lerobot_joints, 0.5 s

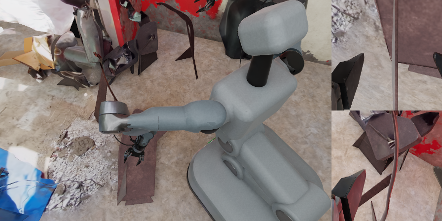R joints -132 -39 80 54 69 8 -53, 711 -336 557, 53 57 -63, 85 -41 34, 70. L joints -37 -32 137 -111 -105 41 -46, 207 506 187, -7 53 -85, -63 -68 -37, 69. Camera -229 570 1460, 41 -29 -86, -58 -81 0
{"right_j1.pos": -131.9, "right_j2.pos": -38.6, "right_j3.pos": 79.5, "right_j4.pos": 54.3, "right_j5.pos": 69.4, "right_j6.pos": 8.0, "right_j7.pos": -52.9, "right_grip.pos": 69, "left_j1.pos": -36.8, "left_j2.pos": -31.9, "left_j3.pos": 136.6, "left_j4.pos": -111.1, "left_j5.pos": -105.1, "left_j6.pos": 40.9, "left_j7.pos": -46.1, "left_grip.pos": 68}

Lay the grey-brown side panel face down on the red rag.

{"right_j1.pos": -131.9, "right_j2.pos": -38.6, "right_j3.pos": 79.5, "right_j4.pos": 54.3, "right_j5.pos": 69.4, "right_j6.pos": 8.0, "right_j7.pos": -52.9, "right_grip.pos": 70, "left_j1.pos": -37.4, "left_j2.pos": -32.4, "left_j3.pos": 137.3, "left_j4.pos": -111.5, "left_j5.pos": -105.4, "left_j6.pos": 40.6, "left_j7.pos": -46.2, "left_grip.pos": 70}
